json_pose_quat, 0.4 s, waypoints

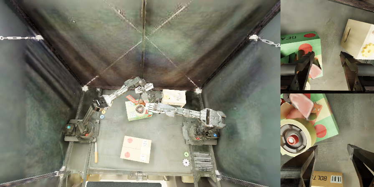R 147 -91 191, 24 10 -97, -16 -98 -14, 53. L 303 -51 186, -2 -34 -94, 19 -92 33, 52. Camera -175 8 1137, 44 0 -90, 2 -100 1
{"right": {"position": [0.147, -0.091, 0.191], "rotation": [0.061, -0.988, 0.086, -0.117], "gripper": 0.053}, "left": {"position": [0.303, -0.051, 0.186], "rotation": [0.172, 0.980, 0.093, -0.025], "gripper": 0.052}}

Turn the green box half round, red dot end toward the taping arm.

{"right": {"position": [0.110, 0.021, 0.180], "rotation": [0.063, -0.988, 0.081, -0.118], "gripper": 0.054}, "left": {"position": [0.312, -0.052, 0.119], "rotation": [0.163, 0.984, -0.047, -0.054], "gripper": 0.053}}
